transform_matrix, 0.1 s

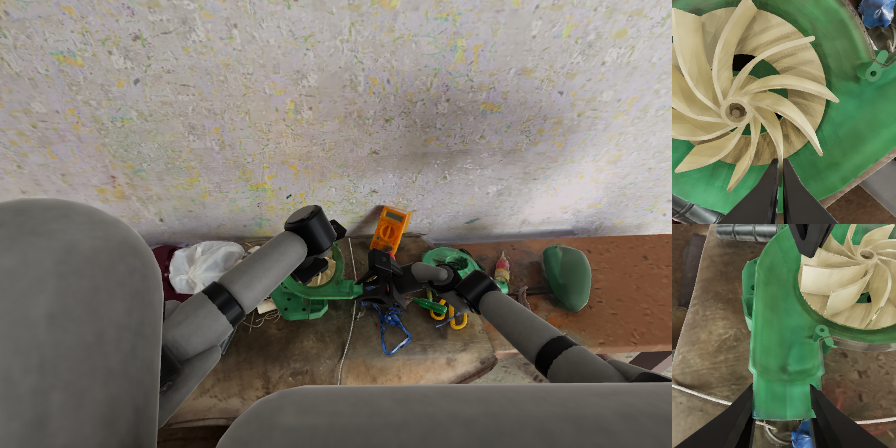R 461 8 94, 5 86 -52, 100 -2 7, 32. L 482 127 123, 14 -4 -99, -73 -67 -8, 3. Base. Camera 66 59 728, 69 0 -73, -1 -100 -1
right matrix: -0.052 0.997 0.053 0.461 0.518 -0.019 0.855 0.008 0.854 0.072 -0.515 0.094; gripper: 0.032
left matrix: 0.664 -0.734 0.141 0.482 -0.737 -0.674 -0.040 0.127 0.125 -0.077 -0.989 0.123; gripper: 0.003
base: 0.000 0.000 0.000

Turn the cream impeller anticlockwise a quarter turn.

right matrix: -0.053 0.997 0.055 0.461 0.521 -0.019 0.853 0.006 0.852 0.074 -0.518 0.092; gripper: 0.000
left matrix: 0.703 -0.696 0.146 0.481 -0.699 -0.714 -0.042 0.122 0.133 -0.072 -0.988 0.120; gripper: 0.001
